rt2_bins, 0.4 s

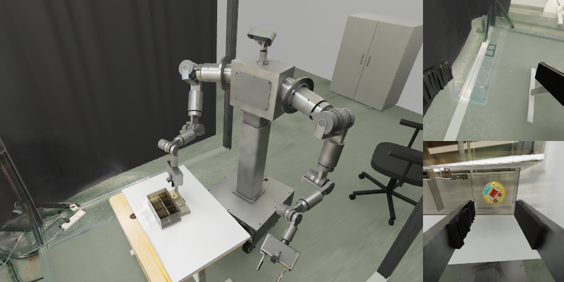R 543 -224 112, 7 -2 -100, -32 -95 0, 46. L 634 544 110, 73 1 -68, 2 -100 1, 96. Base. Camera 1353 833 1375, -61 -55 -56, -67 74 0

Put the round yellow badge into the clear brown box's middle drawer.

0 116 133 151 128 128 128 135 128 128 128 128 128 128 0 128 128 128
